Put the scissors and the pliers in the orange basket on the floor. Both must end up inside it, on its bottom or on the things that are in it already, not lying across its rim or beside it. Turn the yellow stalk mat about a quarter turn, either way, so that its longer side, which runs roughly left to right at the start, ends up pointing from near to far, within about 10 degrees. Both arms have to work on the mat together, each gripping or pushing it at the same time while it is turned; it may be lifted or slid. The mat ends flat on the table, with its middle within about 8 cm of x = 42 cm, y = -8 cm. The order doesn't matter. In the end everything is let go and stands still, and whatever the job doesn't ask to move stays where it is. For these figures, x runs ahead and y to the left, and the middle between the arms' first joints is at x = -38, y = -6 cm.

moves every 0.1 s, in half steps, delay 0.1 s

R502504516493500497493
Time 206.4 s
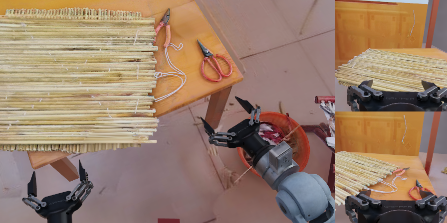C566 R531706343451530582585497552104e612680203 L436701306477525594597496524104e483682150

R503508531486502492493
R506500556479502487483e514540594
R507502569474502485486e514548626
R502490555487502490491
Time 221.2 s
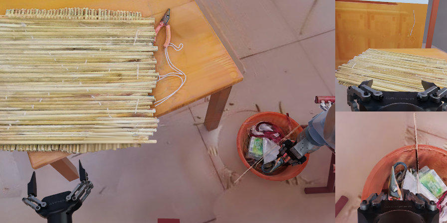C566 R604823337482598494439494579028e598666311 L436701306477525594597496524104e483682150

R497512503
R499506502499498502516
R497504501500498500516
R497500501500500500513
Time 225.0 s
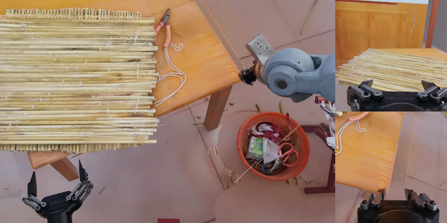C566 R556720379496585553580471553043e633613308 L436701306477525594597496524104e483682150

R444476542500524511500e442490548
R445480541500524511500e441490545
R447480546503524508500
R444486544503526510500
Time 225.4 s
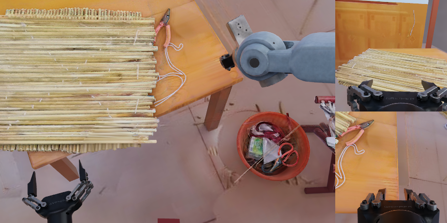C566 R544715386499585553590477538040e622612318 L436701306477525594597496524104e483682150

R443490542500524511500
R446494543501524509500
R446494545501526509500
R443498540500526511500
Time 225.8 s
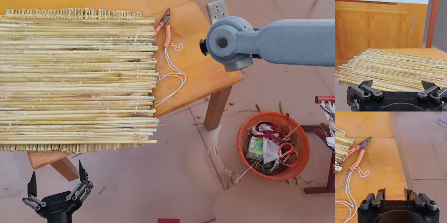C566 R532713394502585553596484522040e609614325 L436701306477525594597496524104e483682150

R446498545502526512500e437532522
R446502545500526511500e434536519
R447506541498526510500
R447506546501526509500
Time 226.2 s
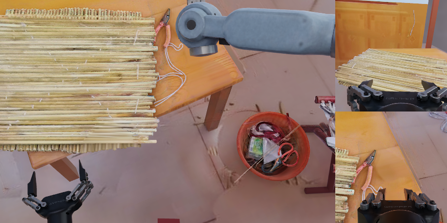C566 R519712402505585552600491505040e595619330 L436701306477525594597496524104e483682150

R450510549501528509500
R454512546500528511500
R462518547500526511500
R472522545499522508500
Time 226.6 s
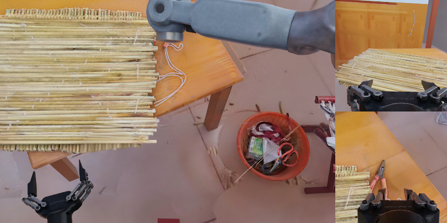C566 R507714411508585551599499487040e579623333 L436701306477525594597496524104e483682150

R478524539500520506500
R483518532500516504500
R489516523500512504500
R494516519500512504500e474526494
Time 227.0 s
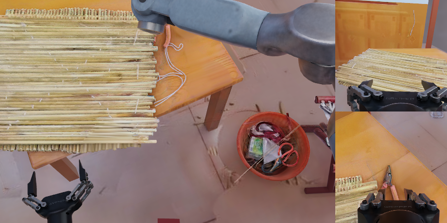C566 R502717417510586550597502476040e567627332 L436701306477525594597496524104e483682150

R498516516499510504500e479526494
R500518511499508504500
R502514512499506502500
R500514511499506502500
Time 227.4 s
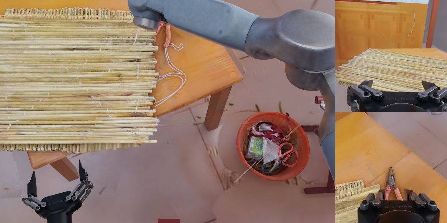C566 R500719420511586550595505470040e562631331 L436701306477525594597496524104e483682150

R496514511499506502500
R499514508499506502500
R502510505
R504506501
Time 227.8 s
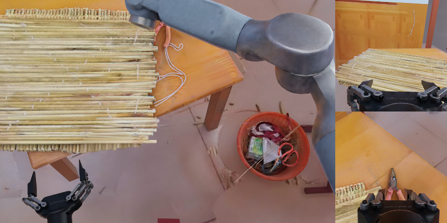C566 R499721422512586549594505468040e559632330 L436701306477525594597496524104e483682150

R503506499
R501506498
R501506498
hold
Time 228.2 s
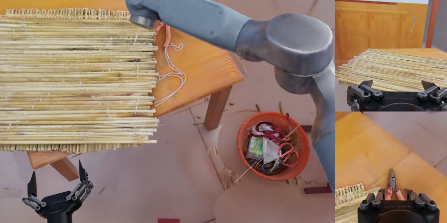C566 R500721422512586549594506467040e558632330 L436701306477525594597496524104e483682150

hold
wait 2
R503512514500502500500
R505522526
R510526528500504500500
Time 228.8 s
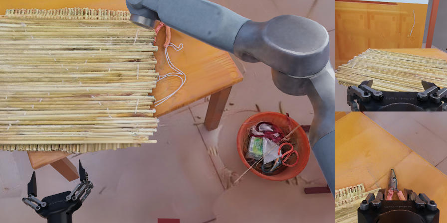C566 R499723424511587549594506467040e557633330 L436701306477525594597496524104e483682150

R512516520
R509514510
R504516506
R503518503
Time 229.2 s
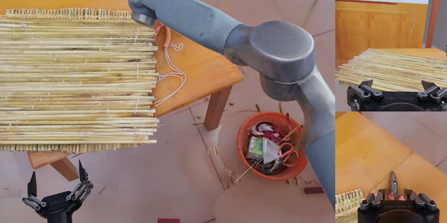C566 R500726427512587549593507465040e552635328 L436701306477525594597496524104e483682150

R506516502
R505516504
R503516503
R503516503
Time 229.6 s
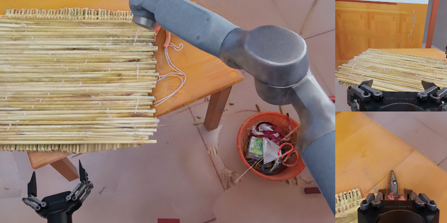C566 R500730428512587549593507465040e550637327 L436701306477525594597496524104e483682150

R506510502
R506504502501500498460
R502500501501500498460
R504500501501500498473
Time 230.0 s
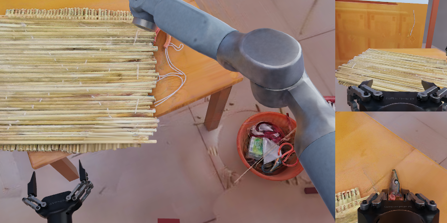C566 R500732428512587549593507465026e548638327 L436701306477525594597496524104e483682150

R502500501501500498477
R502500501501500498477
R503500499500500500477
hold
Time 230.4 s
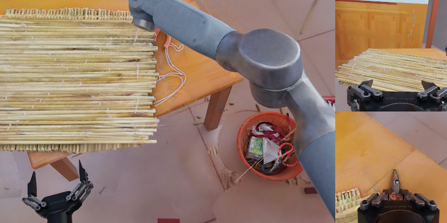C566 R500732428512586549593507465024e548638327 L436701306477525594597496524104e483682150

hold
hold
hold
hold
R514484508
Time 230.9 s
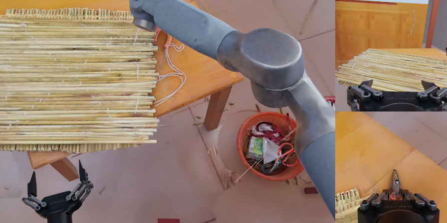C566 R501732428512586549593507465024e550638327 L436701306477525594597496524104e483682150

R528468517
R550440509
R560420496
R556444484
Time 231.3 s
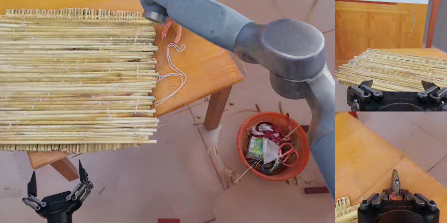C566 R511725429514587548593505463024e560634330 L436701306477525594597496524104e483682150

R545474475500498504490
R547492467e585504497
R531494482e553508495
R532500480498502506490
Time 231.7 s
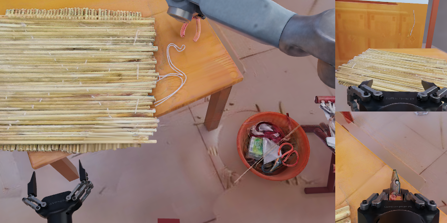C566 R523720425513586548593506463024e580631331 L436701306477525594597496524104e483682150

R545502475498502506490
R567502477499504504490
R539500483
R532500480498502506490
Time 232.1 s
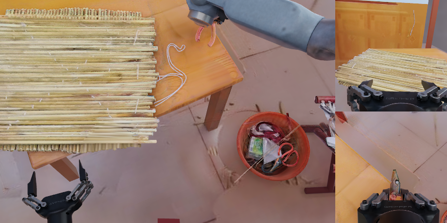C566 R534721421513587547592508461024e592631329 L436701306477525594597496524104e483682150

R544502476498504506490
R567506477498506506490
R536504484
R533502483500502504490
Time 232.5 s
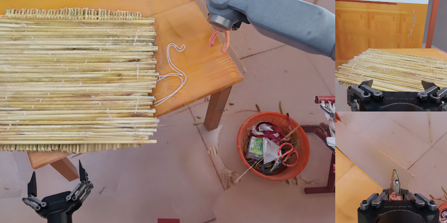C566 R545722416512589545590509458024e603630326 L436701306477525594597496524104e483682150

R543504478500502506490
R566510475498504506490e562510469
R539506483e539512477
R532508480499502504490
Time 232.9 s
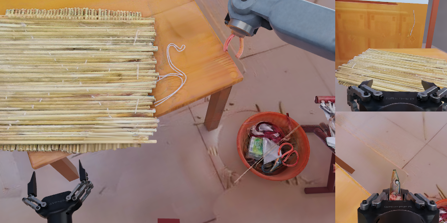C566 R556724412511589544589511455024e613631322 L436701306477525594597496524104e483682150

R542512476500504504490
R562516473500506504490
R536512480
R530514478499502504490
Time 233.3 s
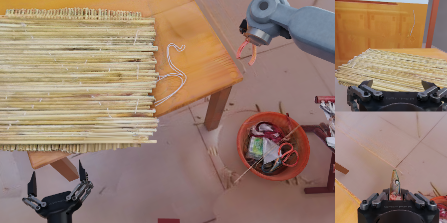C566 R565727408510590543587513453024e620631317 L436701306477525594597496524104e483682150

R539522472498504506490
R556530466498506506490
R534518479e529508475
R527524474499502502490e521512478
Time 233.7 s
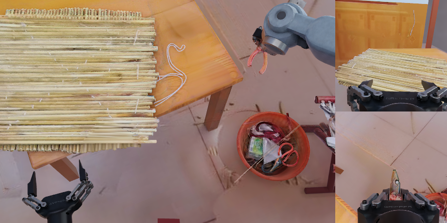C566 R575731402509591541585515450024e628631311 L436701306477525594597496524104e483682150

R530532469500504500490
R545540462501506498490
R527526476
R521530474500504500490
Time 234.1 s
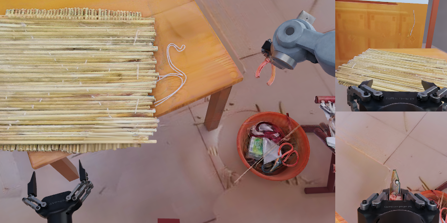C566 R582738396511591541584514447024e632632307 L436701306477525594597496524104e483682150

R523540470501506498490
R531552459500506496490
R519534473
R514534475501504498490
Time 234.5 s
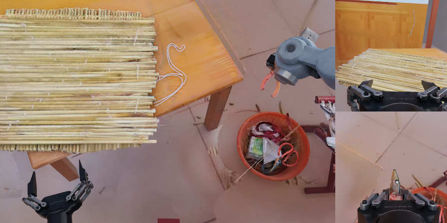C566 R587746389514591540582512444024e634634305 L436701306477525594597496524104e483682150

R513546473503506499490
R516562459501506498490e501530487
R509540471e500524489
R507538477501504498490
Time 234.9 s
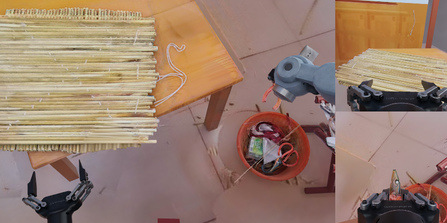C566 R591756383517590540580511441024e634637303 L436701306477525594597496524104e483682150

R504546478503506499490
R508562464501508498490
R510542476499506497490
R507542481501504498490
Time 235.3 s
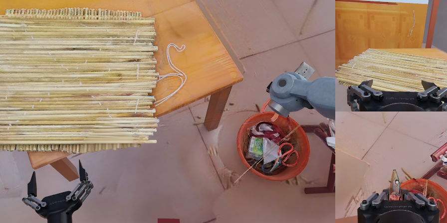C566 R592765377520590540577511437024e632642303 L436701306477525594597496524104e483682150

R507552481503506497490
R511568466500506496490
R508544480e490532492
R510542487501506498490e489536489
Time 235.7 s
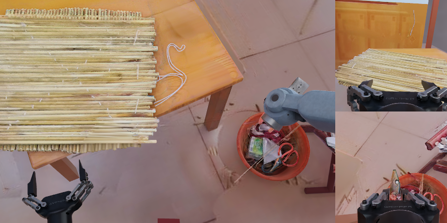C566 R593776372523589539575509435024e629648303 L436701306477525594597496524104e483682150

R510554487503508497490
R507568477501508496490
R508544486
R509544493501506498490
